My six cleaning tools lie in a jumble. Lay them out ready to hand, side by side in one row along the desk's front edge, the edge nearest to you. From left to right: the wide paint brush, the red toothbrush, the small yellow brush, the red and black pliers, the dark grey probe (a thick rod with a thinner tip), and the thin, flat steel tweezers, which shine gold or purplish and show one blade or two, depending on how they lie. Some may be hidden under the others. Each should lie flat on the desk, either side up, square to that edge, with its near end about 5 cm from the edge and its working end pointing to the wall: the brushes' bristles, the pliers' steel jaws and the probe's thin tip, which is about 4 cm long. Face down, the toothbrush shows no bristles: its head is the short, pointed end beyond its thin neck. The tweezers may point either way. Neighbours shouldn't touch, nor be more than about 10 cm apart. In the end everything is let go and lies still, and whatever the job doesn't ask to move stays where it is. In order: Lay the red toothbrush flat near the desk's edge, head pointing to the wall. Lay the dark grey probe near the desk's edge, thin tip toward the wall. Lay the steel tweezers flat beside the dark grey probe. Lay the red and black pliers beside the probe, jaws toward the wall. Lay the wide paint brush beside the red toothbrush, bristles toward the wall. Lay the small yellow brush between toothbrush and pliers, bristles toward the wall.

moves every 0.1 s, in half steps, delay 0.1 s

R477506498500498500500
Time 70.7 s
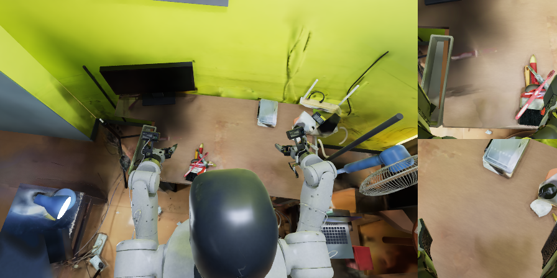C570 R587776347474560576595501532121e589767227 L446768342510557581599498489121e440764218

R453512495497496499500
R433516492496492500500
R427516493496492500500
R426518491496492500500
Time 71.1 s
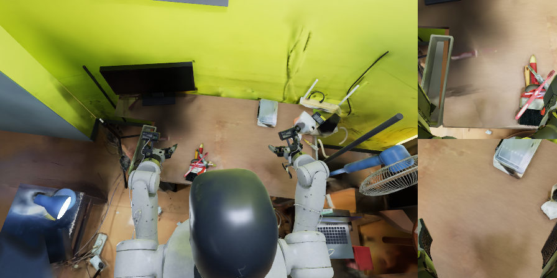C570 R576778347472562573594500535121e586767227 L446768342510557581599498489121e440764218

R452512493497494499500
R452512493497492499500
R438516493495488498500
R424518492492484497500
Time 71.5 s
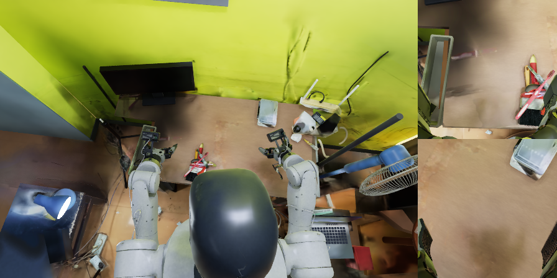C570 R565781345468564569591500541121e584768227 L446768342510557581599498489121e440764218

R453510495495490498500
R453510495495488498500
R438516493491484496500
R425516494491480496500e507498528
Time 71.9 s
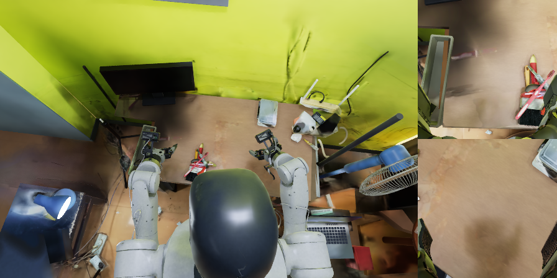C570 R553785343464569562587501550121e583768230 L446768342510557581599498489121e440764218

R452508498496488497500e514498520
R458510497495486494500
R443516493492482493500
R427516494492478493500
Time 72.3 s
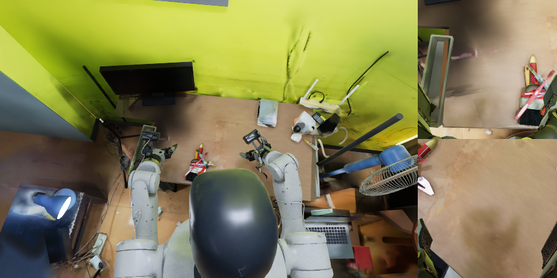C570 R542787342459573554580501559121e583768235 L446768342510557581599498489121e440764218

R451510496495486496500
R452508498495486496500e512494532
R438516493492480493500e512492546
R433518492492476488500
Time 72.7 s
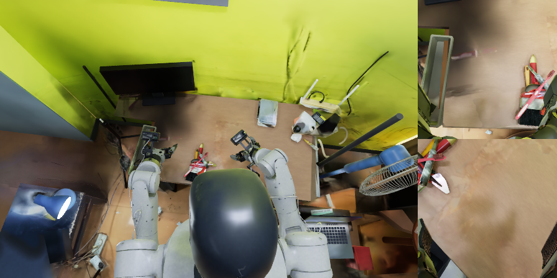C570 R530790341456578545572501569121e582767242 L446768342510557581599498489121e440764218

R460508496495486494500
R454506499495484496500
R439514495493476490500e501486555
R441512494494478492500e506482555
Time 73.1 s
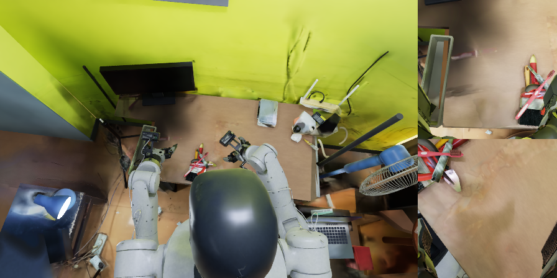C570 R518793339454582534562501579121e581766250 L446768342510557581599498489121e440764218

R452514498494476488500
R443518493491470482500
R432512494492470484500
R436508497494470488500e485466573
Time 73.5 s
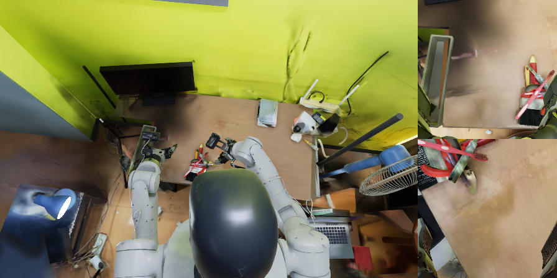C570 R507797338459589521546500589121e578761262 L446768342510557581599498489121e440764218

R445508497496474488500e496462567
R463510503499480485500
R466510499497484490500
R461506498497486495500e486472539
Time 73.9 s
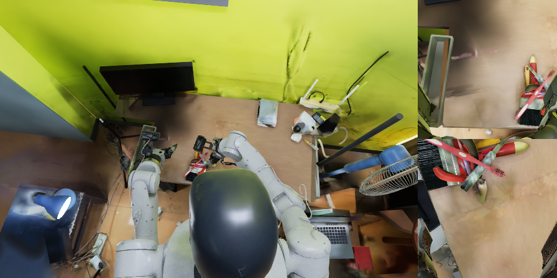C570 R498799337463592512531500595121e575756272 L446768342510557581599498489121e440764218

R465506498498492496500e496472536
R476506501502496495500
R479508499
R473506496
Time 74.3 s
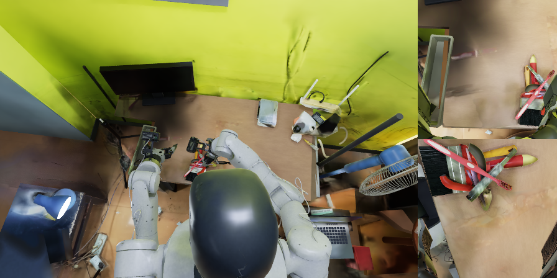C570 R492800336464593510527500596121e572752277 L446768342510557581599498489121e440764218

R474504498e500480522
R476504497e504478525
R487506505
R485508501
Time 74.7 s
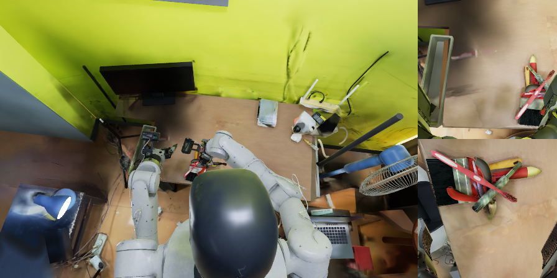C570 R487801336464593510527500596121e571750280 L446768342510557581599498489121e440764218

R479506498
R480504497e497484515
R483502497e502482517
R493504504
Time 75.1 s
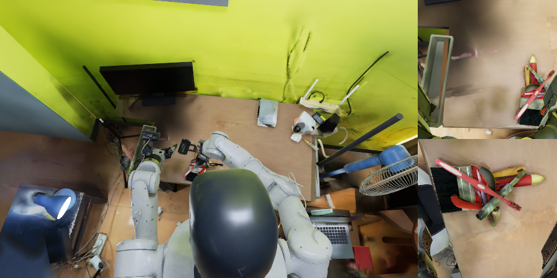C570 R483802335464593510527500596121e569748282 L446768342510557581599498489121e440764218

R492504502
R486504498
R488502499
R495500498e504488512
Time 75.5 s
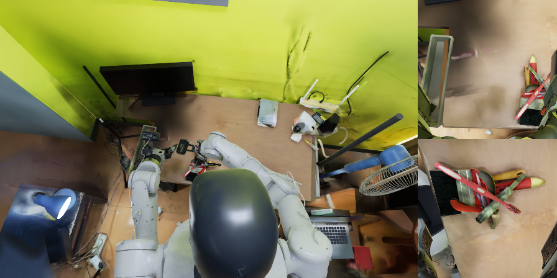C570 R481803335464593510527500596121e568747283 L446768342510557581599498489121e440764218

Re505488511
R505502504
R504502503
hold
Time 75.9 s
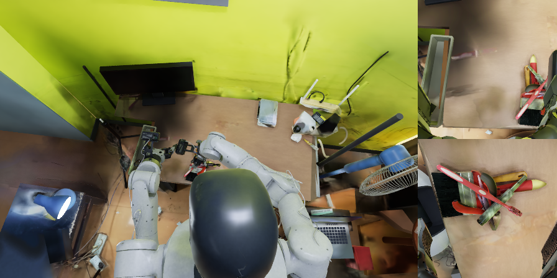C570 R481802335464593510527500596121e568746284 L446768342510557581599498489121e440764218

hold
hold
hold
hold
R489510488500484500487
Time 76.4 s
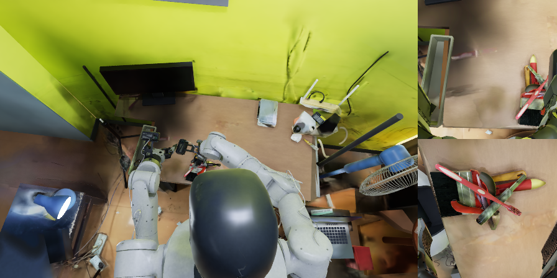C570 R481803335464593510527500596121e568746284 L446768342510557581599498489121e440764218

R480520474500470500487
R477524469500466500479
R476524467500464500486
R479522472499464498479
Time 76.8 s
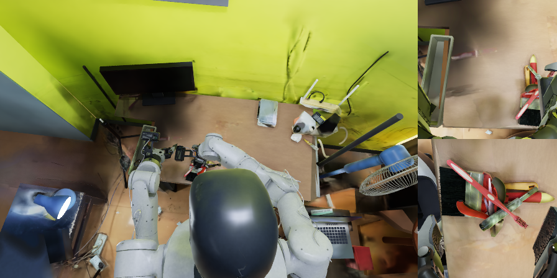C570 R477807329463593501503500600097e566745285 L446768342510557581599498489121e440764218

R478518475501464497486
R480514479503464496479
R483514480504464495486
R486512485505466493479
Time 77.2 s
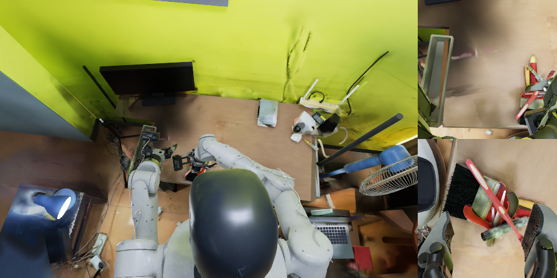C570 R474811324466594492476499597071e561742287 L446768342510557581599498489121e440764218

R486512485506466490486e469468518
R484510486510466488479e470466520
R490510489515466486485
R487508488518470486487
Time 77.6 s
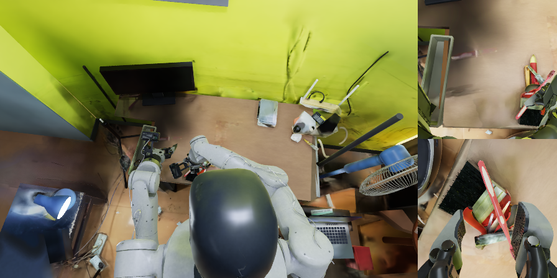C570 R472814321476597491452496588045e555737289 L446768342510557581599498489121e440764218

R486508485520472486494
R486508485520476487500e476474510
R486506485520480490500e480470513
R493504495519482488500
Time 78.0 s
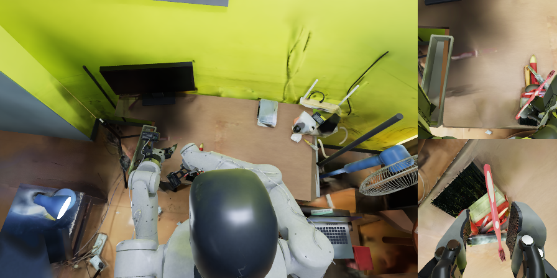C570 R470816319486599502438490578040e551735290 L446768342510557581599498489121e440764218

R492504493516486492500
R488504490514488493500
R489506488514488493500e481482503
R489504488512492496500e483478506
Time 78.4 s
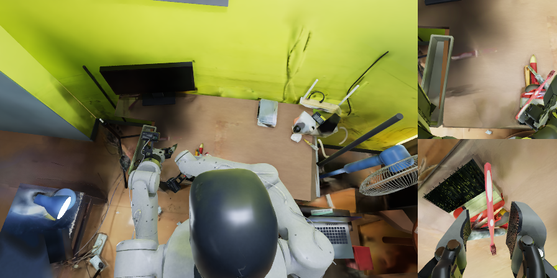C570 R469818317491599511431486571040e548732290 L446768342510557581599498489121e440764218

R496500497507494496500
hold
R496498500
R497498499
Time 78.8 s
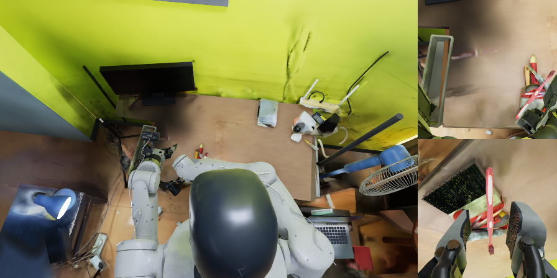C570 R469818317492599514429485569040e547730291 L446768342510557581599498489121e440764218

hold
hold
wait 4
R509512513500502500485
R520524526499502503485
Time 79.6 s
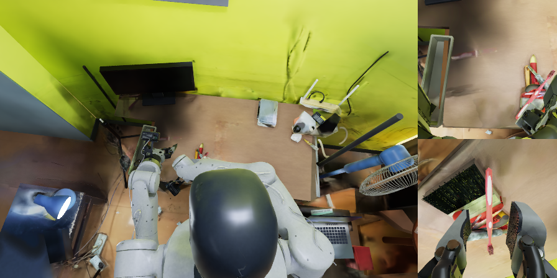C570 R469818317492599514429484569033e547731290 L446768342510557581599498489121e440764218

R526542529500502500492
R526558529
R514550515
R502534504e478498491
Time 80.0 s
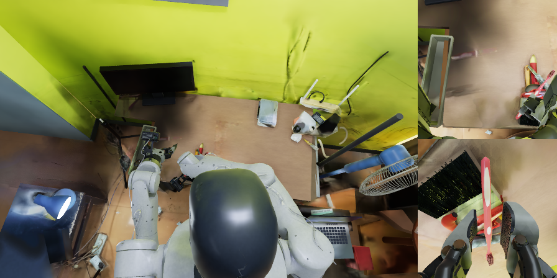C570 R473827323492599514430484569025e546732289 L446768342510557581599498489121e440764218

R497522499e482494496
R501512506
R502506504500500500476
R500502500500500500476
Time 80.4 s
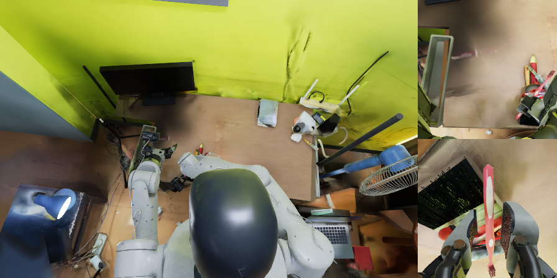C570 R472830323492599514430484569013e543732288 L446768342510557581599498489121e440764218

R500502500500500500488
R500502500500500500491
R502502499500500500491
R502502499500500500491
R502494499
R503484501
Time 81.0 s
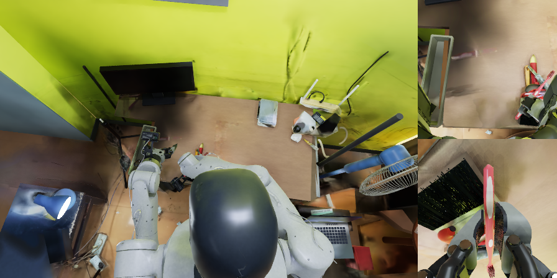C570 R472830323492599514429484569011e543731289 L446768342510557581599498489121e440764218

R499468503
R500458504
R500456504
R502458504
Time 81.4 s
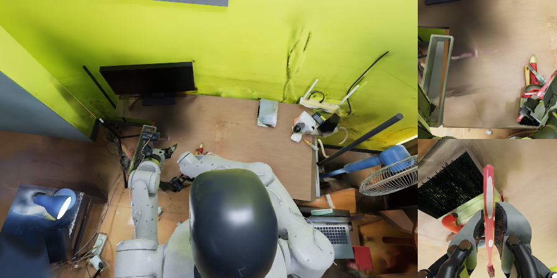C570 R472823323492599514430485569011e546729291 L446768342510557581599498489121e440764218

R500474504e507476514
R500490504e500482509
R503496505
hold
